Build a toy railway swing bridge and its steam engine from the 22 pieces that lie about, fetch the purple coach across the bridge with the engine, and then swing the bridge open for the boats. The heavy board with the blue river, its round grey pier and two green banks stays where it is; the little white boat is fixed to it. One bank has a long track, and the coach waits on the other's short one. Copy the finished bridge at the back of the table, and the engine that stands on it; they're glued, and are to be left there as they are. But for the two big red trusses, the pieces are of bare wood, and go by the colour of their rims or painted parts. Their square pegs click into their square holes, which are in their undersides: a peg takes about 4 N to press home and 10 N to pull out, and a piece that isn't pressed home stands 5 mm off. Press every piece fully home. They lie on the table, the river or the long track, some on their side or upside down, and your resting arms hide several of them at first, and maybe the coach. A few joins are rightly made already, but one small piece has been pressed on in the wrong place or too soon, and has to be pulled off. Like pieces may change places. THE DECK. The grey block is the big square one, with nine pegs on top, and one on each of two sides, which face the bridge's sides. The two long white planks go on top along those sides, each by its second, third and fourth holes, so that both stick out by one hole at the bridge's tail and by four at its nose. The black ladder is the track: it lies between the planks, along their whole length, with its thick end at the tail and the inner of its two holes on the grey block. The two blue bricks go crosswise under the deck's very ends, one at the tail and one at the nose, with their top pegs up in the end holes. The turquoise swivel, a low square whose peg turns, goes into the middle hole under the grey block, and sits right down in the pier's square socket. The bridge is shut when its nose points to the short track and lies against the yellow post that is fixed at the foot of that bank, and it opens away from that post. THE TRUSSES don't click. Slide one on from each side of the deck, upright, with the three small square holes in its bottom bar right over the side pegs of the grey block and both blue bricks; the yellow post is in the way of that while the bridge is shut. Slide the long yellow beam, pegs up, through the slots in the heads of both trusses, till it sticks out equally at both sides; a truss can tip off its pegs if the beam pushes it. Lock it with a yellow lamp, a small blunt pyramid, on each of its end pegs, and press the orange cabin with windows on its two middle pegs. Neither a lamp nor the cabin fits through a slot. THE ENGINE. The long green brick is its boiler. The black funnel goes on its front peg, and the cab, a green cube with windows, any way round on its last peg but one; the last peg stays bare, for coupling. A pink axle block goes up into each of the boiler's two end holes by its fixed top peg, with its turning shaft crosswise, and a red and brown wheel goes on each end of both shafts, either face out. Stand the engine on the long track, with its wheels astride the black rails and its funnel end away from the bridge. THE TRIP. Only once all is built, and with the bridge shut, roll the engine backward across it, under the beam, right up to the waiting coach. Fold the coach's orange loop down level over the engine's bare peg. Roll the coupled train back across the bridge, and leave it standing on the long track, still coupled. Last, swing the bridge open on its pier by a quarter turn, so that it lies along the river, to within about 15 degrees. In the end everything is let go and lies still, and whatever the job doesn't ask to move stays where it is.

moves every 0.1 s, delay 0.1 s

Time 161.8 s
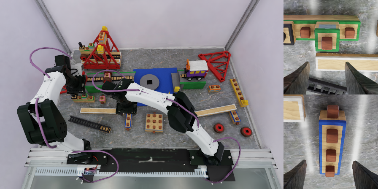C561 R479696331500599517600501493053 L414686360501594535600501497039

R502500500
hold
hold
hold
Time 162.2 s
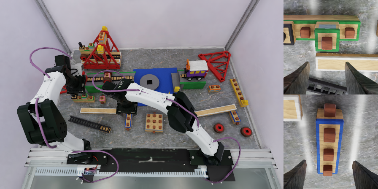C561 R479696331501599516600500493053 L414686360501594535600501497039

hold
R501508503
R501515505501501500500
R501520506
R502520506
R501519507
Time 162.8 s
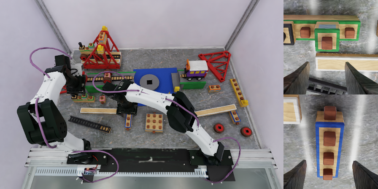C561 R479699331501599516600500493053 L414686360501594535600501497039

R501518507
R501517506
R502517505
R502517505
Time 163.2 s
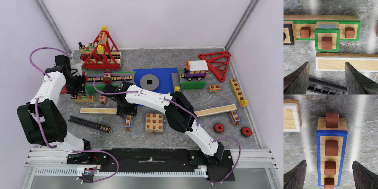C561 R479702331501599516600500493053 L414686360501594535600501497039

R503517505
R503516505
R503513505
R503510505
